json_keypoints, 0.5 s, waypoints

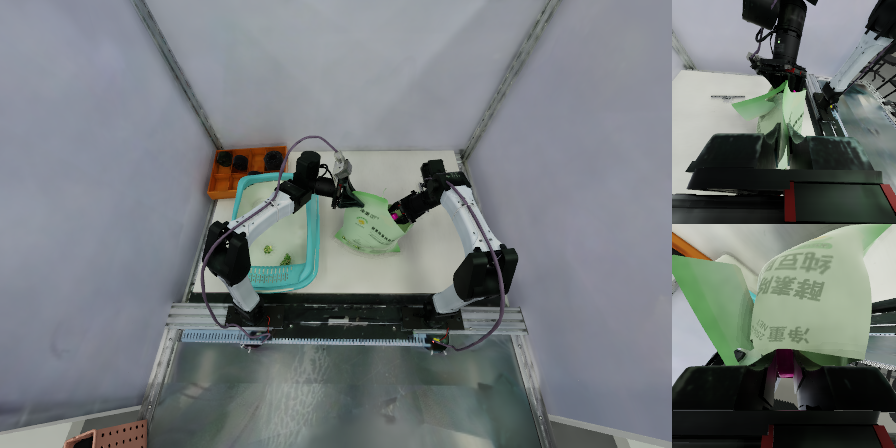R 272 -147 226, 10 59 -80, -76 -47 -44, 21. L 302 -58 279, -13 -98 -14, -98 11 16, 10. Camera -162 -7 970, 49 3 -87, 2 -100 -3
{"right": {"points": [259.5, -217.8, 322.9, 287.5, -137.9, 235.5, 256.4, -157.1, 217.5]}, "left": {"points": [318.3, 59.6, 295.6, 287.7, -56.5, 281.7, 317.0, -59.8, 276.8]}}

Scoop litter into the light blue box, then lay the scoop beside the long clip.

{"right": {"points": [268.5, -214.7, 321.1, 291.0, -137.9, 231.2, 275.7, -146.9, 221.9]}, "left": {"points": [320.5, 53.7, 294.5, 297.0, -63.4, 278.8, 317.2, -65.3, 276.2]}}
